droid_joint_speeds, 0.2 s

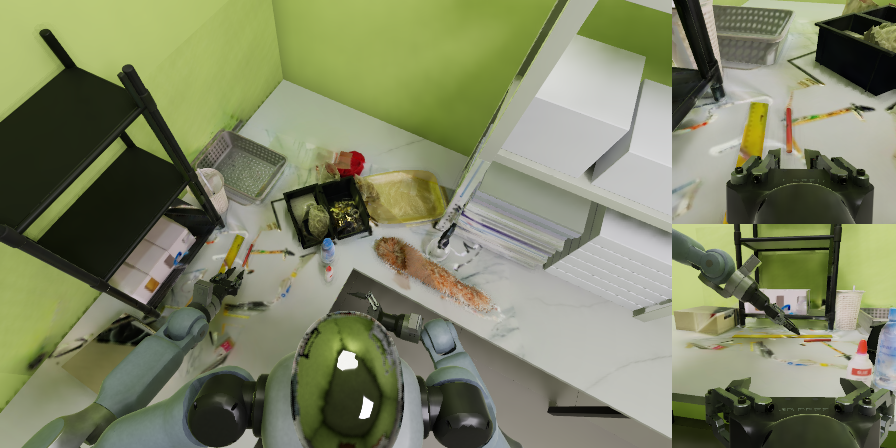R joints -89 59 23 113 13 7 -53, 266 -13 70, 29 93 -20, 95 -30 0, 103. L joints 113 -23 -44 -120 -60 13 -8, 400 328 36, 74 -22 -64, -29 -96 0, 29. Camera -4 18 1211, 44 -1 -90, 1 -100 1

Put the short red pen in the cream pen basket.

[0.00, 0.00, 0.00, 0.00, 0.00, 0.00, 0.00, 0.00, -0.73, 0.13, 0.73, 0.21, -0.08, -0.05, -0.12, 0.71]
